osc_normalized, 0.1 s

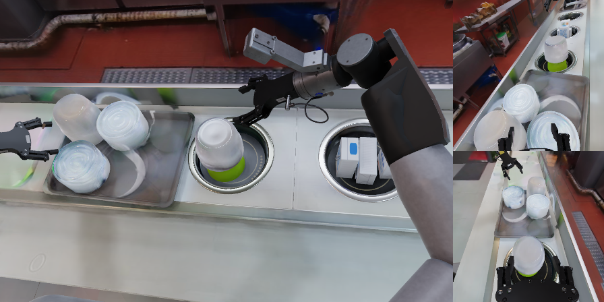R 531 -83 360, 7 83 -56, 100 -8 0, 69. L 488 403 283, 46 -70 -55, -89 -39 -24, 69. Camera 103 -189 961, 46 19 -87, 10 -98 -16

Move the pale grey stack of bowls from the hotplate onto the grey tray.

[0.000, 0.000, 0.000, 0.000, 0.000, 0.000, -0.99, 0.097, -0.228, 0.008, -0.034, 0.028, 0.024, -1.00]
